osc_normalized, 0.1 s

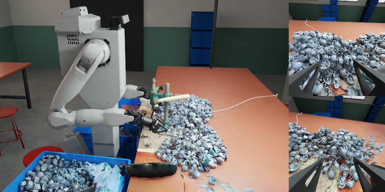R 422 -216 161, 91 17 -37, 21 -98 7, 83. L 431 242 145, 93 -2 -36, -1 -100 3, 89. Camera 466 -1688 899, -10 93 -34, 99 11 0

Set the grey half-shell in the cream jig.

[-0.038, 0.034, -0.019, -0.016, 0.011, 0.052, -0.84, -0.024, 0.007, -0.012, 0.009, 0.001, 0.004, -0.86]
